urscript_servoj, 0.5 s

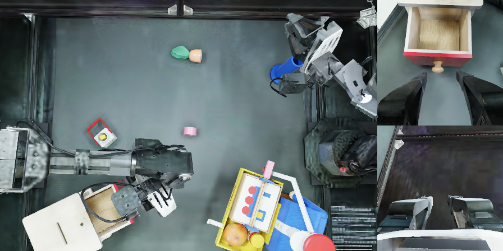R joints -42 -35 55 69 -15 -155, 281 -241 262, 80 53 -26, 21 15 97, 22. L joints -2 28 -10 -24 106 145, -100 114 115, -35 58 -74, 85 52 1, 42. Camera -7 3 835, 11 -4 -99, -1 -100 4
servoj([-0.7394, -0.6042, 0.9661, 1.2102, -0.2643, -2.7052]) # right
rq_move(170) # right
servoj([-0.0428, 0.4910, -0.1699, -0.4156, 1.8489, 2.5357]) # left
rq_move(91) # left

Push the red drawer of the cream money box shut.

rq_move(169) # right
servoj([-0.0808, 0.5644, -0.1672, -0.3582, 1.7695, 2.5970]) # left
rq_move(89) # left
